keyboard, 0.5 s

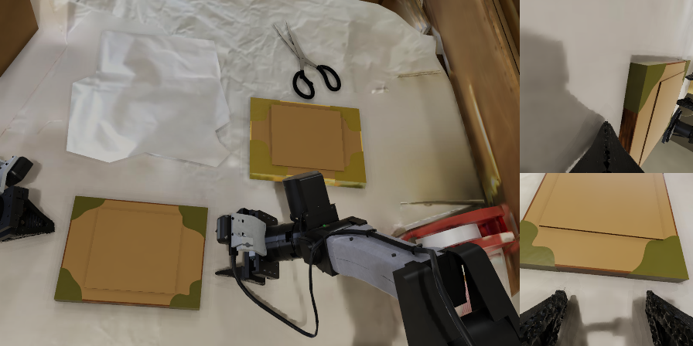R 70 835 265, -77 64 3, -3 -8 100, 71. L -221 846 298, 72 69 8, 68 -73 5, 0. Camera 857, 14 89 44, 99 -16 0

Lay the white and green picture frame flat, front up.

R> x1
